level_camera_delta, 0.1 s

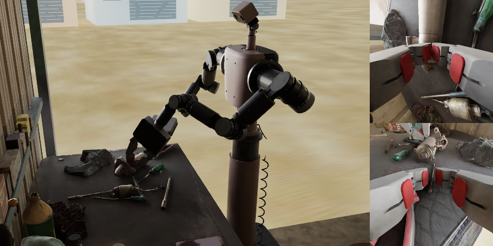R -192 837 1844, -33 41 -85, -93 0 36, 23. L -249 802 1633, -50 82 28, 72 58 -39, 11. Base. Camera 856, 0 34 94, 100 0 0

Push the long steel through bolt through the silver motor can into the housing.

R499500502500500500501 L500502501500500499499 B500500500
